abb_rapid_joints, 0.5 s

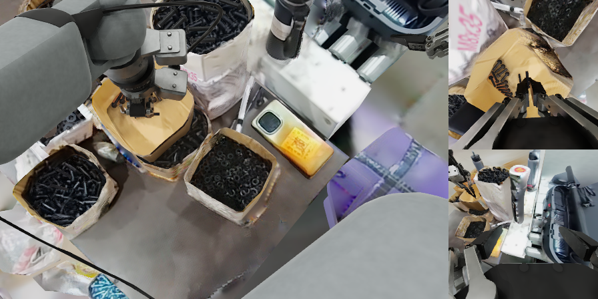R joints -130 53 109 121 50 -34 -55, 294 -450 279, 74 31 -59, 37 -93 -2, 100. L joints 134 83 -89 -85 -40 28 59, 451 -53 138, 0 0 -100, -82 57 0, 5. Camera 109 33 964, 24 -18 -95, -59 -81 0
T_ROB_R: MoveAbsJ [-130.3,52.6,108.6,120.8,49.9,-34.1,-54.5], vmax, fine, tool0;
T_ROB_R: g_MoveTo 100.4;
T_ROB_L: MoveAbsJ [133.7,82.9,-88.8,-84.7,-39.5,28.0,59.2], vmax, fine, tool0;
T_ROB_L: g_MoveTo 4.9;

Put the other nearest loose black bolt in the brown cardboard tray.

T_ROB_L: MoveAbsJ [138.9,84.3,-87.0,-82.8,-38.4,28.2,55.6], vmax, fine, tool0;
T_ROB_L: g_MoveTo 17.8;
